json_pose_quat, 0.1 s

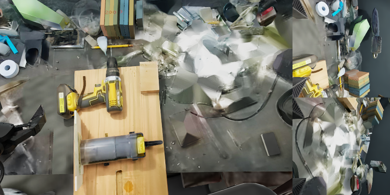R 257 -440 182, 73 31 -62, 37 -93 -2, 108. L 409 309 195, 76 -23 -60, -29 -96 0, 108. Camera 168 25 824, 29 -6 -96, -20 -98 0
{"right": {"position": [0.257, -0.440, 0.182], "rotation": [0.093, -0.883, -0.167, -0.428], "gripper": 0.108}, "left": {"position": [0.409, 0.309, 0.195], "rotation": [0.064, 0.886, -0.130, 0.440], "gripper": 0.108}}

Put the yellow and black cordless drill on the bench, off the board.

{"left": {"position": [0.435, 0.289, 0.201], "rotation": [0.061, 0.886, -0.155, 0.433]}}
